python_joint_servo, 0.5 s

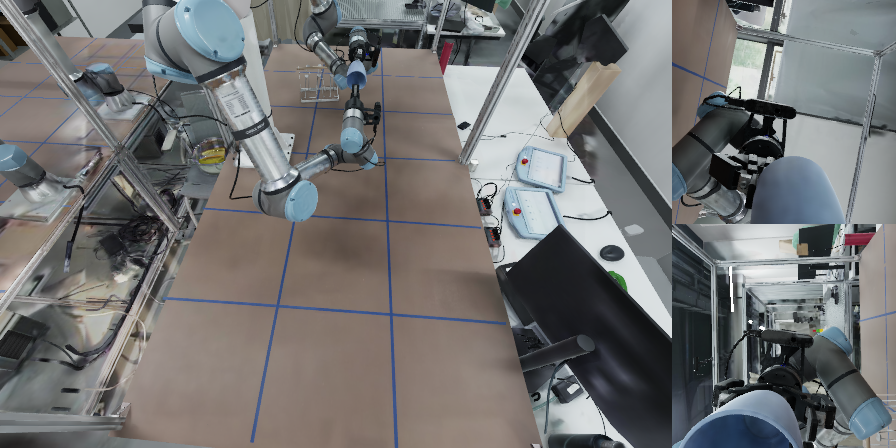R joints 39 -55 78 31 113 117, 431 -36 375, 2 100 7, 0 7 -100, 4. L joints -42 -125 -84 -204 -117 -130, 429 39 409, 0 -100 -1, 18 -1 98, 88. Camera 419 -1139 1000, -3 58 -82, 100 6 0
right.servo_j([0.675, -0.960, 1.368, 0.538, 1.973, 2.046])
right.gripper.move(0.004)
left.servo_j([-0.730, -2.186, -1.472, -3.559, -2.039, -2.275])
left.gripper.move(0.088)

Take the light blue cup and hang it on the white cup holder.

right.gripper.move(0.000)
left.servo_j([-0.726, -2.184, -1.480, -3.545, -2.031, -2.259])
left.gripper.move(0.046)
